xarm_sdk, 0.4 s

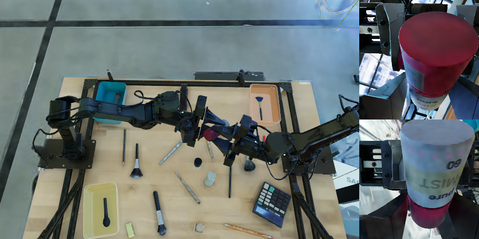R -15 -76 319, 35 94 0, -36 14 -92, 37. L 14 -96 304, -22 -97 -5, -37 13 -92, 37. Camera -297 22 1046, 41 1 -91, 2 -100 0
right.set_servo_cartesian([-15.2, -76.1, 318.8, -89.9, 22.8, -20.2])
right.set_gripper_position(399)
left.set_servo_cartesian([14.4, -96.4, 304.2, -93.0, -22.6, 168.5])
left.set_gripper_position(395)

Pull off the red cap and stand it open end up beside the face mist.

right.set_servo_cartesian([-22.2, -68.7, 324.3, -90.0, 22.7, -19.7])
right.set_gripper_position(0)
left.set_servo_cartesian([20.8, -104.9, 301.0, -93.2, -22.7, 169.0])
left.set_gripper_position(0)
